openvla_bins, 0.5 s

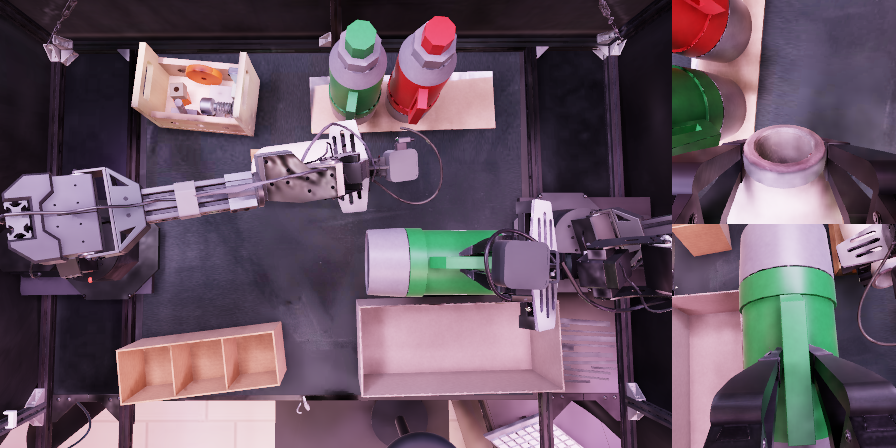R 180 53 550, -63 6 77, 0 -100 8, 15. L 37 -122 756, 26 -29 92, 14 95 26, 48. Camera 857, 0 -7 -100

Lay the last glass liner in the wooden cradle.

128 128 128 128 128 128 0 134 130 148 128 104 130 12
